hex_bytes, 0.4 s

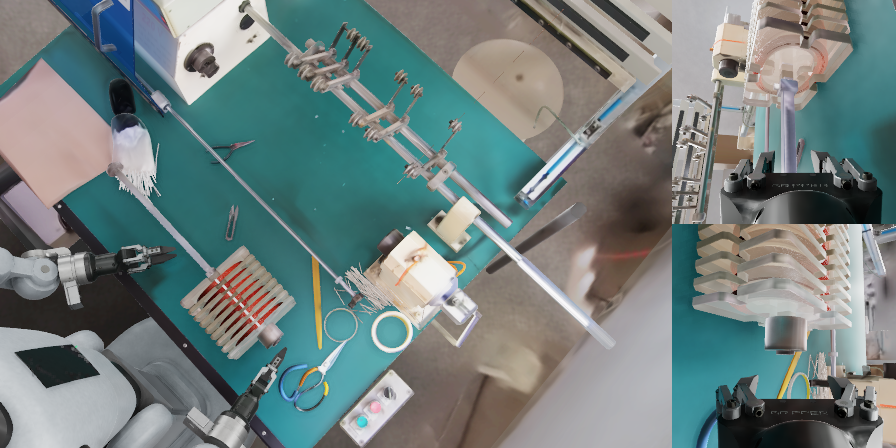R -127 1329 25, 43 52 74, 38 -85 38, 76. L -390 1344 268, 94 24 23, -20 96 -19, 41. Camera 1407, 0 97 25, 100 0 0

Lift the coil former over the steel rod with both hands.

7C28287AC80080080041E7FB8027A280080080096C
